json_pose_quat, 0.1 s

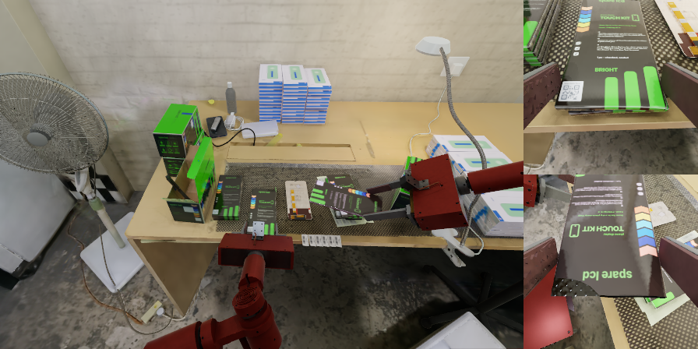R 484 -259 155, 27 72 -64, 94 -35 0, 78. L 500 8 28, 83 -6 -56, -7 -100 0, 78. Base. Head 0 45. Camera 111 1 629, 71 0 -71, 0 -100 -1
{"right": {"position": [0.484, -0.259, 0.155], "rotation": [0.243, -0.744, -0.517, -0.347], "gripper": 0.078}, "left": {"position": [0.500, 0.008, 0.028], "rotation": [0.018, 0.883, -0.030, 0.469], "gripper": 0.078}, "base": [0.000, 0.000, 0.000], "head": [0.000, 0.785]}

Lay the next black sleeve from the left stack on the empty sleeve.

{"right": {"position": [0.484, -0.260, 0.155], "rotation": [0.242, -0.745, -0.516, -0.346], "gripper": 0.037}, "left": {"rotation": [0.017, 0.883, -0.031, 0.469], "gripper": 0.043}, "base": [0.000, 0.000, 0.001]}
